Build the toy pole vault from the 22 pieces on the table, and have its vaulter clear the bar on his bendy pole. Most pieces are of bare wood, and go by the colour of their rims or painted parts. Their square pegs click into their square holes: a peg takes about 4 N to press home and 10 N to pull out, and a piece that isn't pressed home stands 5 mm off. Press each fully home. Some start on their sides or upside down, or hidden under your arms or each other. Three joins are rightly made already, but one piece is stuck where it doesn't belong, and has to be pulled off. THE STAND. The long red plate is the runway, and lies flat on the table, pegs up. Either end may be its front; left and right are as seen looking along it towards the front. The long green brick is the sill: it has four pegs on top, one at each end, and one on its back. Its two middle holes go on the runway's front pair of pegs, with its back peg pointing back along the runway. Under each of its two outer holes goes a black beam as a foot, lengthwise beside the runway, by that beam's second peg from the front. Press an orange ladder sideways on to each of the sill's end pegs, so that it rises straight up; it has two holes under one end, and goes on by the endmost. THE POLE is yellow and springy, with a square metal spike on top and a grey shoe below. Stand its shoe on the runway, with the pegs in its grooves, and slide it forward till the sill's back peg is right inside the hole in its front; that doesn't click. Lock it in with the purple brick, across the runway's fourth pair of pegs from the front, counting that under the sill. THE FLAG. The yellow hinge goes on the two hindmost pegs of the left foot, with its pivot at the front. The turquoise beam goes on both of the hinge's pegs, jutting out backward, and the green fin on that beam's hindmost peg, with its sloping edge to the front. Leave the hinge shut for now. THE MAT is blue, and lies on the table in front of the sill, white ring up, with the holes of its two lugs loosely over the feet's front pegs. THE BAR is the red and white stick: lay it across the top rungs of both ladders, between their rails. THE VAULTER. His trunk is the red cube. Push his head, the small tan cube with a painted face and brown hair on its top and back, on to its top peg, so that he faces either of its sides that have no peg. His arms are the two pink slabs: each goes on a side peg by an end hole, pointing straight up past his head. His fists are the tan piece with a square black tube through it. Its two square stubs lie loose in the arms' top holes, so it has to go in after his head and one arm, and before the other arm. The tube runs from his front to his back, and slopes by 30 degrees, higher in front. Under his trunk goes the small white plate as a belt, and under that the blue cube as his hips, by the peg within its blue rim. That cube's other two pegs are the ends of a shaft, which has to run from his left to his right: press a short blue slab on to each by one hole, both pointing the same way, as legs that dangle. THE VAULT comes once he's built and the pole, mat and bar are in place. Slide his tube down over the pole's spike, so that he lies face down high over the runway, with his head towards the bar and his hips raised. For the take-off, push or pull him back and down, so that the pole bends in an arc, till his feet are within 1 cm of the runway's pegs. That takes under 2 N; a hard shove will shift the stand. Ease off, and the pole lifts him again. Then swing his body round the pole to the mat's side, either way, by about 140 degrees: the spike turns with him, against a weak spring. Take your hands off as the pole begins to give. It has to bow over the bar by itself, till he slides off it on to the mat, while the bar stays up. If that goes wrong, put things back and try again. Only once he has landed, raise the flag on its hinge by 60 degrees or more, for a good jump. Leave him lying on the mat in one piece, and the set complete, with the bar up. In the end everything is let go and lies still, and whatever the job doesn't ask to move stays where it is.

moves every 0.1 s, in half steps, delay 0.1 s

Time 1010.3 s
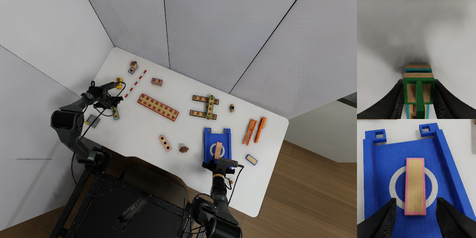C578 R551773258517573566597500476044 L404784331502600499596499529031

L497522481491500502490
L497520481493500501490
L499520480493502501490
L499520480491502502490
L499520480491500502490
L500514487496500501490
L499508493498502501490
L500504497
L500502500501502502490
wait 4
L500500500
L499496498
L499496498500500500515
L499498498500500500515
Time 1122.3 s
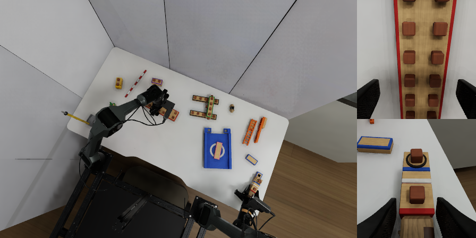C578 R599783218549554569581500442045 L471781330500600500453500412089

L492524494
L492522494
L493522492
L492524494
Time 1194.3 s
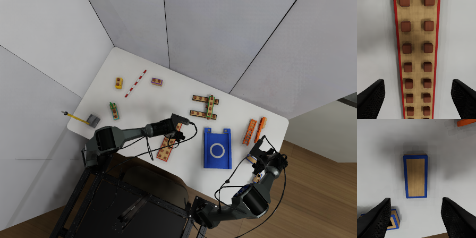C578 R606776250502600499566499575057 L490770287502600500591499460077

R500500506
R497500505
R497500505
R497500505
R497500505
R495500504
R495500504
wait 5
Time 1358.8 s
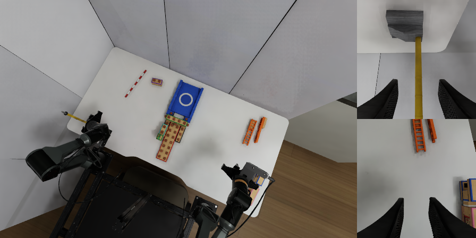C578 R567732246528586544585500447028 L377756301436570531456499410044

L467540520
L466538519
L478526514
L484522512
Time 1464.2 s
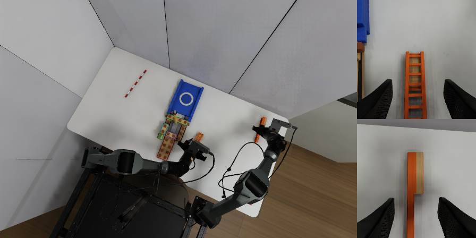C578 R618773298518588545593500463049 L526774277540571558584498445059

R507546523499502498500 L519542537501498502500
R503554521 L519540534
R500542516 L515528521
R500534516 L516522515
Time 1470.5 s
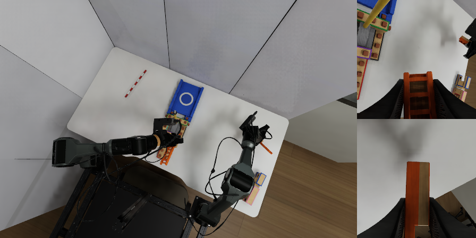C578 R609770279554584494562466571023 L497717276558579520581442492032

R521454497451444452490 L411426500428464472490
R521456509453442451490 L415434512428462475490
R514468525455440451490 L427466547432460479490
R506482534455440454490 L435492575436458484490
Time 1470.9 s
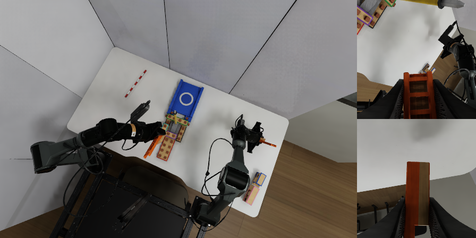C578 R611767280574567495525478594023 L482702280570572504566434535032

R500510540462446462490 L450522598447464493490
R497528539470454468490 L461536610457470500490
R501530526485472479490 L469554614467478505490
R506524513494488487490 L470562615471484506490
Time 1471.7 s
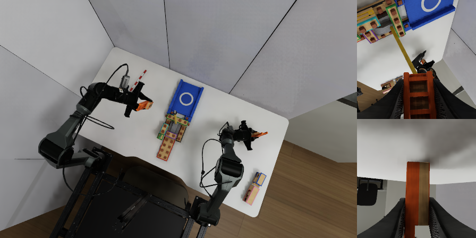C578 R610776287587549510487502599023 L467717318571571499545457578032

R510498499 L448616547471490506490
R508498501 L447630530470488508490
R508498501 L454638514468490506490
R508498501 L461642504468490506490
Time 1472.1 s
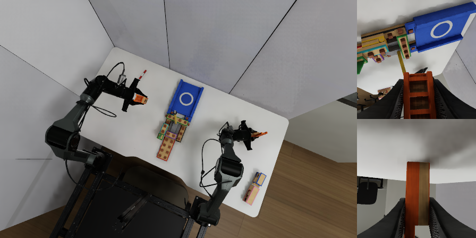C578 R610776287587548510487502599023 L458735327568573494540470587032

R510498499 L483642493470494505490
R510498499 L503642485469496503490
R506498500 L537630473473500502490
R506498500 L566618467476502500490
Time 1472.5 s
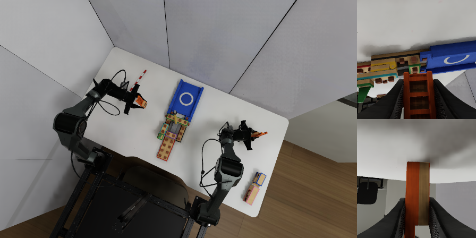C578 R610776287587548510487502599023 L455759328566574485536486592032

R506498500 L582588464483504499490
R506498500 L581564465487504498490
R506498500 L563540475493502498490
R506498500 L549524487
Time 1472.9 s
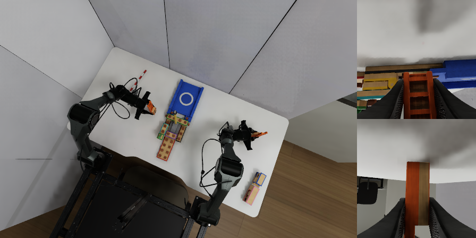C578 R610776287587548510487502599023 L467773323566572478537494593032

R506498500 L540518492
R504498499 L538516491
L526512491
L515508493
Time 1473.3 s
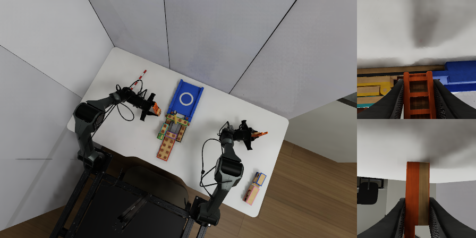C578 R611776287587548510488501599023 L473776322566572479537494593032

L508504493
L506504495
L506504495
L506504495
L506502495
L506502495
L505502493
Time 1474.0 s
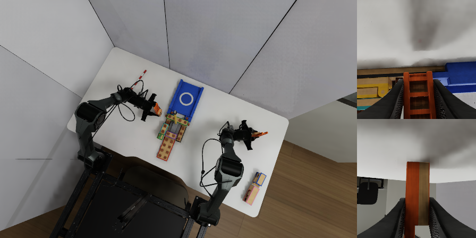C578 R611776288587548510488501599023 L473777322566572479537494593032

L505500493
L505502493
L505500493
L505500493
L505500493
L505500493
L503500492
L503500492
L503500495
L502500496
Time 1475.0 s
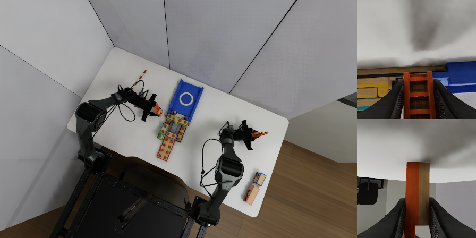C578 R611776288587548510488501599023 L474777322566572478537494593032

L502500496
L502500496
L500500494
L500500494
L502500496
L500500494
R500502500 L500500494
L502498496
R500504500 L500498494
R500504500 L500498494
R500504500 L502498496
R500504500 L502500496
R500504500 L500498494
R500504500 L499498496
R500504500 L499500496
R500504500 L500498494
L500498494
L500500494
L500498497
L499498496
L500498494
L500498494
L499500496
L500500494
L500498494
L499500496
L500500494
L500498494
L499500496
L500500494
L500498494
L499498496
L500500494
L500500494
L500498494
L500500494
L499500496
L499498496
L500498494
L500500494
R500504500 L499500496
R500504500500500500524 L500500494
R500504500500500500524 L499500496
R498502501501500502519 L499498496
R500488506 L500498494
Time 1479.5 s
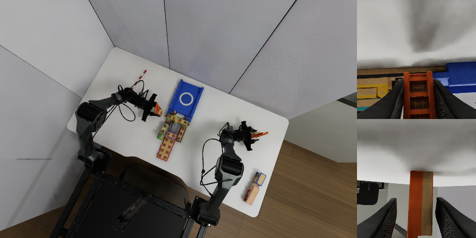C578 R611778287587549509488503599045 L474777322566572478537494593031

R498482507 L500500494
R498482507 L500498494
R498480507 L499498496
R498480507 L499500496
R498480507 L500500494
R498482507 L500498494
R498482507 L499498496
R498482507 L499498496
R498482507 L500500494
R498482507 L500500494
R498482507 L499500496
R498482507 L499498496
R498482507 L500498494
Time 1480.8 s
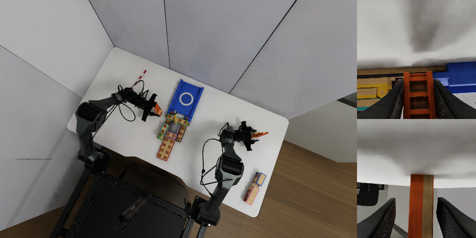C578 R611779287587549509488502599046 L474777322566572478537494593031

R498486504 L500500494
R500492503 L499500496
L499500496
L500498494
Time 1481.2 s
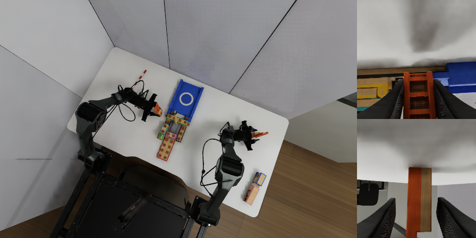C578 R611777287587549510488501599046 L474777322566572478537494593031

L499498496
L500498494
L500500494
L500500494
L499498496
L500498494
L500500494
L499500496
L500498494
L500498494
L499500496
R479490497 L499498496
R459478496 L500498494
R433460486501504502500 L500500494
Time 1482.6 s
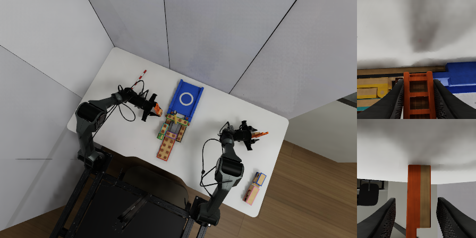C578 R610776287586549511488500599046 L474777322566572478537494593031

R417444477504510502500 L499500496
R439442444518534508500 L499498496
R466446418531554515500 L500498494
R489462401538570520500 L500500494
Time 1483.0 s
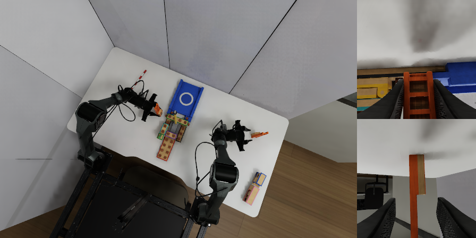C578 R598767284585552507496492600046 L474777322566572478537494593031

R499476398542578522500 L499500496
R500488402541580523500 L499498496
R499496406541580523500 L499498496
R492502414541580523500 L500500494
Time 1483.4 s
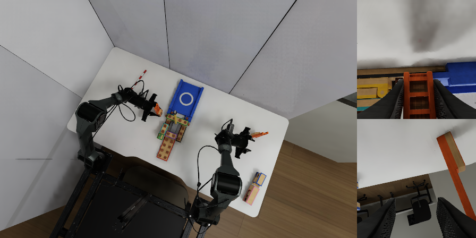C578 R596763269576564488538471588046 L474777322566572478537494593031

R489506420540580521500 L500500494
R483508428540582521500 L499498496
R478510435537582521500 L499498496
R475512443537584521500 L500500494
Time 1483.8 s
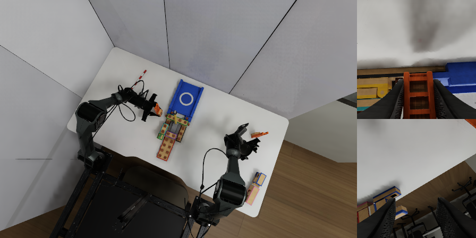C578 R593764258558577475575461554046 L474777322566572478537494593031

R471512451537584521500 L500500494
R470510462535584520500 L500498494
R468510469534584521500 L499500496
R469508479532584522500 L499500496
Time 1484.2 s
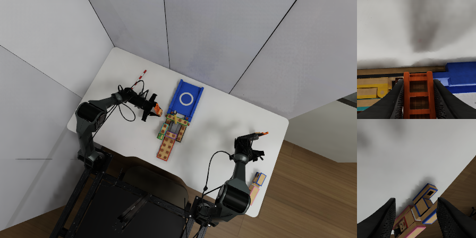C578 R588766252535589471593465505046 L474777322566572478537494593031

R470506486531584521500 L500498494
R473504497531586521505 L500498494
R477502504531586521505 L500500494
R481498511530586522500 L500500494
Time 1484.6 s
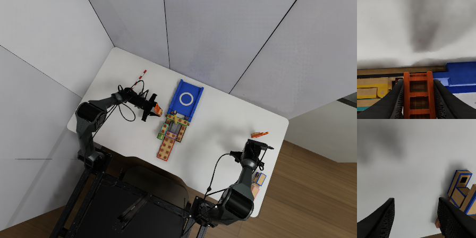C578 R583767251511597476587479456050 L474777322566572478537494593031

R484496519530586522500 L499498496
R490494525528586523500 L499500496
R495494531527586522500 L500500494
R502492536527586522500 L500498494
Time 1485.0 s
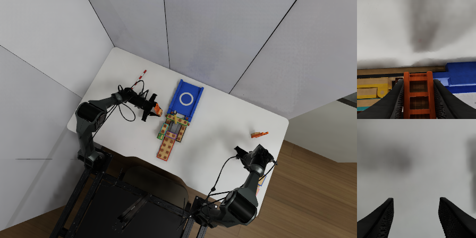C578 R580766253490599491558498418051 L474777322566572478537494593031

R507490539525586523500 L499500496
R518488542525588526505 L499500496
R522488544525588526505 L500498494
R531490545523586527500 L500498494
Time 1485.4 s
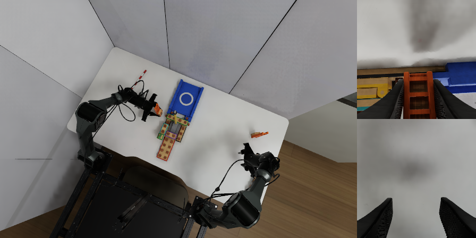C578 R581764259477597512512515402054 L474777322566572478537494593031

R537494542522586531500 L499500496
R544496542520584533500 L499498496
R551498541520584536500 L500498494
R560500538520584536500 L500500494
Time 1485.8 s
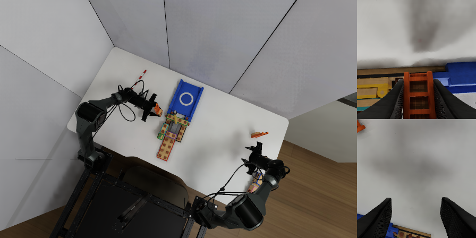C578 R588762266473590535463524410055 L474777322566572478537494593031

R565502536519584537500 L499500496
R573506532517584538500 L500498494
R577510528518584540500 L500498494
R583522529518584542500 L499500496
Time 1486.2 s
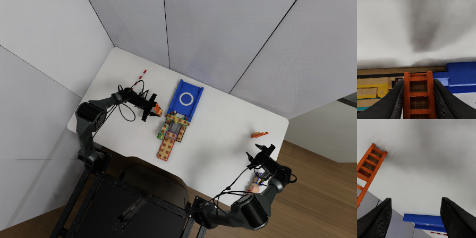C578 R598761270477580556422519440055 L474777322566572478537494593031

R587532528518582542500 L499500496
R572550538514566535500 L500498494
R556562547511552528500 L500500494
R534548537504530517500 L500500494
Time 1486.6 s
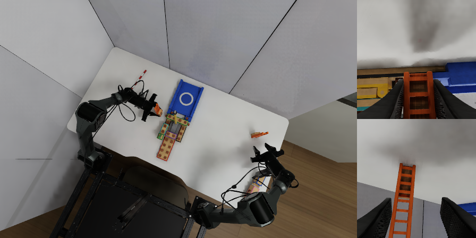C578 R611767275488571570402505479055 L474777322566572478537494593031

R518528521502516509500 L499498496
R506510510501506504500 L499498496
R505506506 L499500496
R504508505 L500500494
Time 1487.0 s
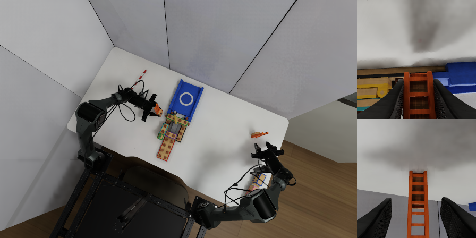C578 R614771277492569572401500488055 L474777322566572478537494593031

R504508505 L499500496
R504508505 L500498494
R504508505 L499498496
R503508503 L499500496
R503508503 L500500494
R503508503 L500500494
R501508504 L500498494
R501508504 L499498496
R503508503 L499500496
R503508503 L500500494
R503508503 L500498494
R501508504 L499498496
R501508504 L500500494
R503508503 L500498494
R503508503 L499498496
R503506503 L499500496
R503506503 L500500494
R503506503 L499498496
R503506503 L499500496
R503506503 L500500494
R497518521 L499498496
R491532539 L499498496
R488542550500502503500 L500500494
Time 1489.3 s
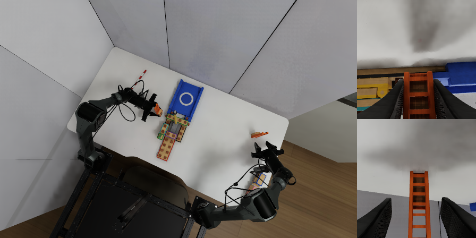C578 R614772279492569572401500489055 L474777322566572478537494593031

R489542549498502504500 L500500494
R493532535 L499498496
R499526527 L499498496
R501524523 L499498496
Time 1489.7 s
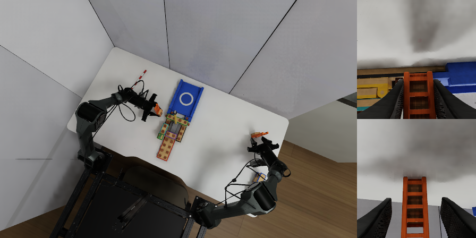C578 R612778286491570571401498489055 L474777322566572478537494593031

R503524521 L500500494
R500522518 L500500494
R499516514 L499500496
R500514513 L499498496
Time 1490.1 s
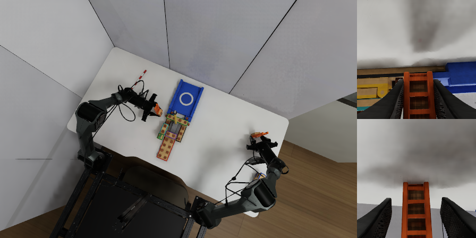C578 R612781289491570571401498490055 L474777322566572478537494593031

R502516514 L499500496
R500518516 L500500497
R499518514 L499500496
R501514510 L499500496
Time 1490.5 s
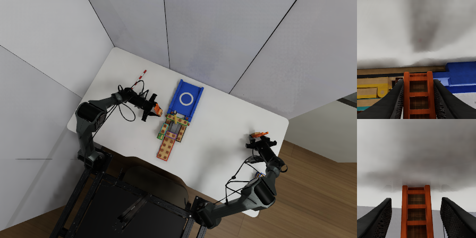C578 R612783290491570571401497490055 L474777322566572478537494593031

R502510506 L500500497
R501506504502500499460 L499500496
R503506503502500499460 L499500496
R501506502500500500460 L499500496
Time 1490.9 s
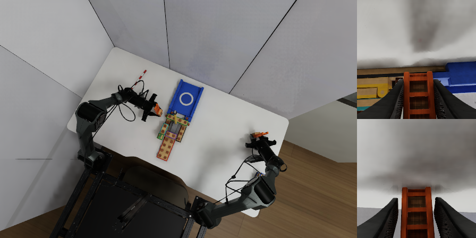C578 R612783291491569571400498490036 L474777322566572478537494593031

R498508501500500500470 L499500496
R500508500500500500470 L499500496
R500508500500500500470
R498508501
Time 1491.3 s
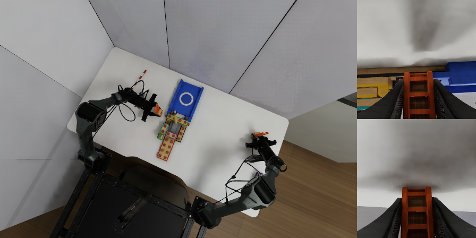C578 R612783291492569572400498491031 L474777321566572478537494593031

R497508500
R497508500
R497508500
R497508500
R497508500
R497508500
R497508500
R497508500
R497506500
R499506498
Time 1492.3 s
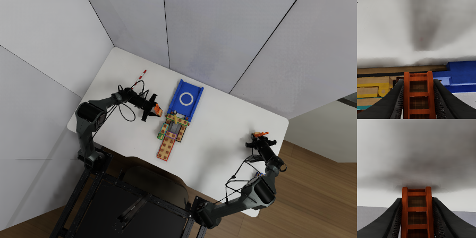C578 R612783292492569572400498491031 L474777321566572478538494592031

R499506498
R497506500
R499506498
R499506498
R499506498
R497506500
R499506498
R499506498
R499506498
R499506498
R499506498
R499506498
R499506498
R499504498
R500486500
R500468500
R493448501
R487426503502496499490
R449410512502488499490
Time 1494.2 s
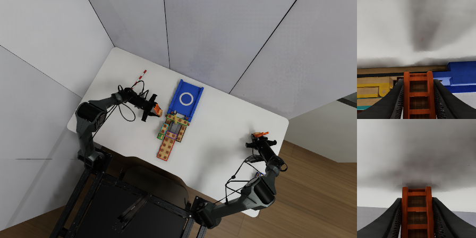C578 R612781291492570571400498491031 L474777321566572477538494593031

R412406515500478500490
R375424518497468500490
R357442515496462501490
R350464510496456501490
